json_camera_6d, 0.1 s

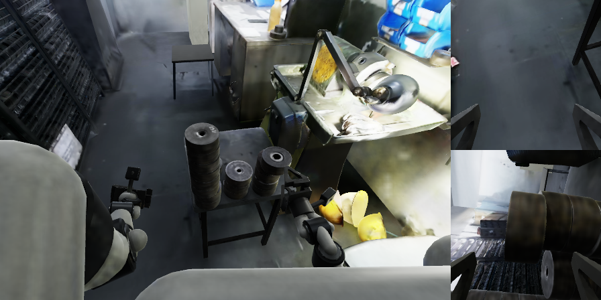R 190 90 695, -19 -68 71, 8 71 70, 88. L -345 163 857, -15 -5 99, 98 15 16, 89. Base. Camera 723, 4 -72 -69
{"right": {"position": [0.190, 0.090, 0.695], "rotation": [0.979, -0.188, 0.077, 0.082, 0.712, 0.698], "gripper": 0.088}, "left": {"position": [-0.345, 0.163, 0.857], "rotation": [0.160, -0.987, -0.022, 0.976, 0.155, 0.155], "gripper": 0.089}, "base": [0.000, 0.000, 0.000]}

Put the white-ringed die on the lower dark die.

{"right": {"position": [0.188, 0.093, 0.693], "rotation": [0.877, -0.441, -0.191, 0.443, 0.591, 0.674], "gripper": 0.090}, "left": {"position": [-0.345, 0.163, 0.856], "rotation": [0.160, -0.987, -0.022, 0.976, 0.155, 0.155], "gripper": 0.089}, "base": [0.000, 0.000, 0.000]}
